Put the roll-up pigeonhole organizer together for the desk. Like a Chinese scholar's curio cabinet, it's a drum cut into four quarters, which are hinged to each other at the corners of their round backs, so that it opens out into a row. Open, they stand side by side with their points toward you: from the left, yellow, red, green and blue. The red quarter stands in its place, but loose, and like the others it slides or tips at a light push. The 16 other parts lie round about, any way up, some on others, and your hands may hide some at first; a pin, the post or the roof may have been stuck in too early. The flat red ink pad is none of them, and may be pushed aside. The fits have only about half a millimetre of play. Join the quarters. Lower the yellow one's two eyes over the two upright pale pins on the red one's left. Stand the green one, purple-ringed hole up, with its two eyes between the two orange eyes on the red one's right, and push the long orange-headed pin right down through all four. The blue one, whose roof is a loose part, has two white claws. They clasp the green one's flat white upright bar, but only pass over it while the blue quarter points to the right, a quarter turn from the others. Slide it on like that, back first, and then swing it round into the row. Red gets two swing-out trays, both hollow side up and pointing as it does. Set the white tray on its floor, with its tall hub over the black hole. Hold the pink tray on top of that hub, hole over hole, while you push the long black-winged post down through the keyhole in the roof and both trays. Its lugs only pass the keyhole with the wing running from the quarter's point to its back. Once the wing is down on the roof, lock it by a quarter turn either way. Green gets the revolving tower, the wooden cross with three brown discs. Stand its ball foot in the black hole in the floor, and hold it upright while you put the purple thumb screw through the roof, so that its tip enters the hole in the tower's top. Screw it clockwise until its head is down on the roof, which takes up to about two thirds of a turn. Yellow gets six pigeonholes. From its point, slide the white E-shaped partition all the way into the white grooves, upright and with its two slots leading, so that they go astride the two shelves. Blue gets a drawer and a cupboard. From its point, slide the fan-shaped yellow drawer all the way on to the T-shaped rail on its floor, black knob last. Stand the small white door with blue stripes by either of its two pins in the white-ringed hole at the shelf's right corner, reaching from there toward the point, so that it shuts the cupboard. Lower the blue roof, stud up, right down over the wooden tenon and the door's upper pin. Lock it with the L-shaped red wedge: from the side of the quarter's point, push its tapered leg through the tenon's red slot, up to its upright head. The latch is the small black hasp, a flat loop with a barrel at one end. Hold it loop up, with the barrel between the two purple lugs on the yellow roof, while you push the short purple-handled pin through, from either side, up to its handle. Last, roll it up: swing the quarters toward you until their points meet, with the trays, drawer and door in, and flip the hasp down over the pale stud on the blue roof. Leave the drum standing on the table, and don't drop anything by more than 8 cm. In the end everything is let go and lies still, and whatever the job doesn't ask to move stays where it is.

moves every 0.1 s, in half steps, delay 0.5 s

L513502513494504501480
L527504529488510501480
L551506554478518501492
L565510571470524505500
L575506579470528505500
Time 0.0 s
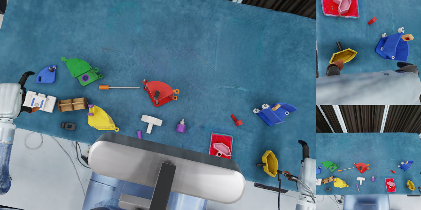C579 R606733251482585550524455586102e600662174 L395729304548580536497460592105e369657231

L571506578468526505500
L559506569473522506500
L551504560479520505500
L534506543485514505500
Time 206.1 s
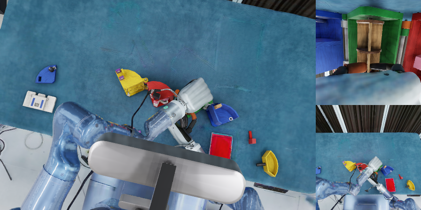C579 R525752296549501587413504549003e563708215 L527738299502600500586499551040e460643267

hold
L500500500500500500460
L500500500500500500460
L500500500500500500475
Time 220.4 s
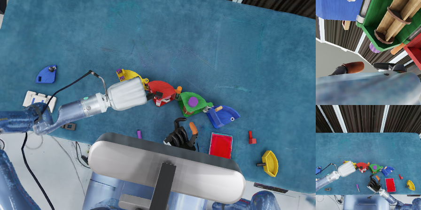C579 R522739282527443577426539555016e574702213 L480725300527596511593471522045e401646268

R493482471536488451500 L376494503489450478500
R495484470536488451500 L376494503489450480500
R495490468538488450500 L376494505489452480500
R494494466540486452500 L374494506489452480500
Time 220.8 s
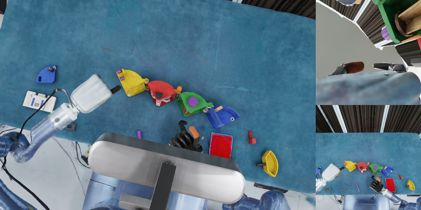C579 R522733277500422562438549561017e578697214 L456724302538591516574460554045e386651257

R494500464540484452500 L379492507492456483500
R496502464540484452500 L384492506492458483500
R498508464541484454500 L401494506493466487500
R499512461543484455500 L415494505495472489500
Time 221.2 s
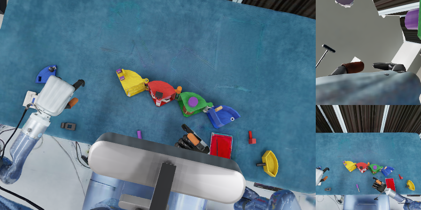C579 R520729270461415534453551572017e583691214 L428722303546586524540457581045e376653246

R502516463545482455500 L439496503496480493500
R507518466544482457500 L453498502497484497500
R511522467546482457500 L478500501500492498500
R511526467546482457500 L492500500
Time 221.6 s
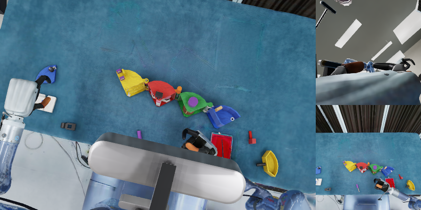C579 R519730263434425507460543581017e586686215 L407721304548582531512458590045e372651239

R516528470546482459500
R518530471546482461500
R523532474548482460500
R526534478548482460500
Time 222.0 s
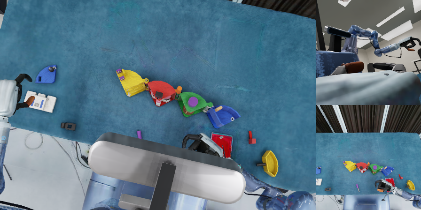C579 R519733255415453476461528588017e589682214 L396720304547580536498460592045e371649236

R529536481547482463500
R531536485547480463500
R534536488549480464500
R537536492551482464500
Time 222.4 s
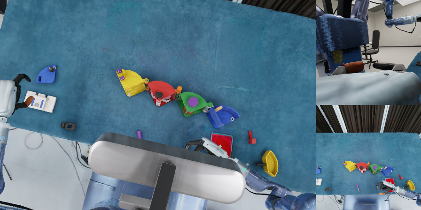C579 R522740249411493455454509588017e591678214 L395720304547580536497460592045e371649236

R538534494549482464500
R536532498549482464500
R538530504549482464500
R540530505550482466500
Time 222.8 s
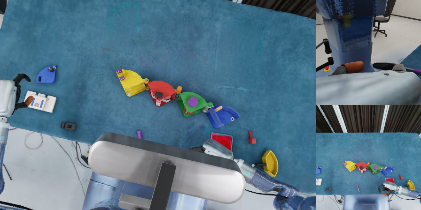C579 R528748245424540448440490579017e593676211 L395720304547580536497460592045e371649236

R541526511550482466500
R540524514552482466500
R540518515552482466500
R540516515550482466500
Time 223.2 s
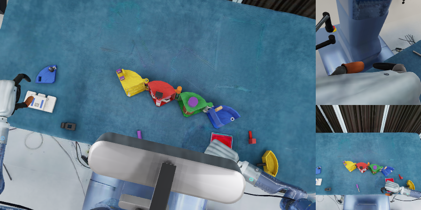C579 R534755244443571459428481566017e595674209 L395720304548580536497460592045e371649236

R541512519550482466500
R540510522552482466500
R537508520548484467500e504500489
R535506519544484469500e502502491
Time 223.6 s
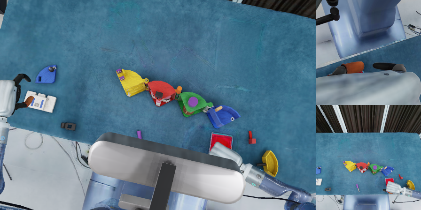C579 R543761247472595489413479545017e596674205 L395720304548580536497460592045e371649236

R531504518535486476500
R524502515532488480500
R513502511524492486500
R510502506516496490500
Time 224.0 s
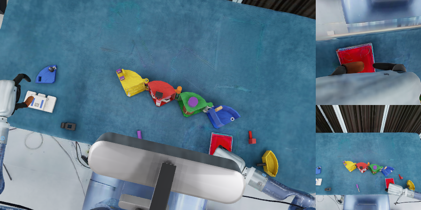C579 R551763251495597524404489526017e597674201 L395720304548580536497460592045e371649236

R505500505509498494500
hold
hold
hold
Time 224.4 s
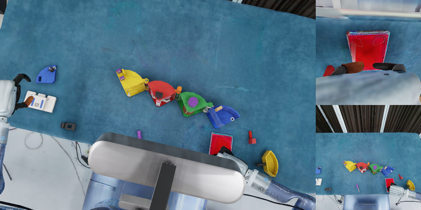C579 R556764254506589545401498516017e598675199 L395720304548580536497460592045e371649236

hold
R500500500500500500540
R500500500500500500540
R500500500500500500540
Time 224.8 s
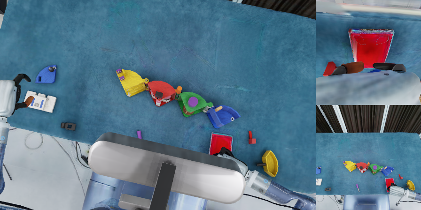C579 R557764255508587549401501515017e597675198 L395720304548580536497460592045e371649236

R500500500500500500540
R500500500500500500538
R500500500500500500522
R500500500500500500509
R500500500500500500505
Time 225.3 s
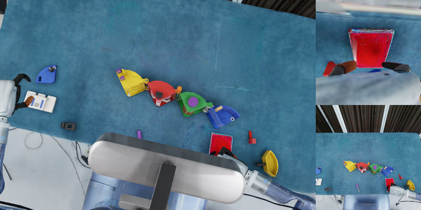C579 R556764255508587549401501515054e597675198 L395720304548580536497460592045e371649236

hold
hold
hold
hold
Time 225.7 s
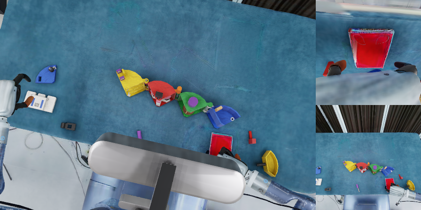C579 R556764255508587549401501515094e597676198 L395720304548580536497460592045e371649236

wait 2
R500504502
R501510504
R498510502
R497510503
R497512503
R495512503
R495512503
R497512503
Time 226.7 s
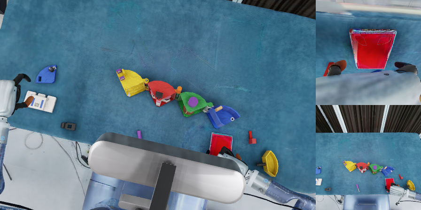C579 R557765255509587549401501515094e597677199 L395720304548580536497460592045e371649236

R496510501
R496512501
R497512503
R497512503
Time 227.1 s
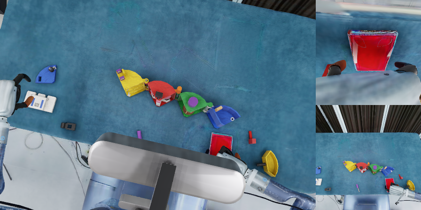C579 R557767256509586550401501515094e596679199 L395720304548580536497460592045e371649236

R497510503
R496512501
R496512501
R494512501
